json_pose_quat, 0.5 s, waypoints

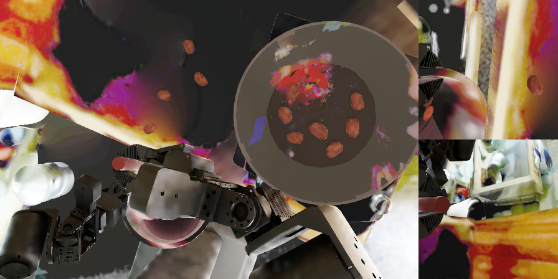R 376 83 326, -13 89 -44, 99 8 -14, 17. L 252 186 -27, 49 -9 -87, -1 -100 10, 10. Camera 495 -97 801, -8 14 -99, 32 -93 -16
{"right": {"position": [0.376, 0.083, 0.326], "rotation": [0.426, -0.601, -0.599, -0.314], "gripper": 0.017}, "left": {"position": [0.252, 0.186, -0.027], "rotation": [0.048, 0.967, 0.005, 0.251], "gripper": 0.010}}

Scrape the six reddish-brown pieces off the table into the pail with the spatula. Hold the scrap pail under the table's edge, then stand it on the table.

{"right": {"position": [0.515, 0.103, 0.322], "rotation": [0.390, -0.559, -0.645, -0.347], "gripper": 0.000}, "left": {"position": [0.253, 0.186, -0.027], "gripper": 0.000}}
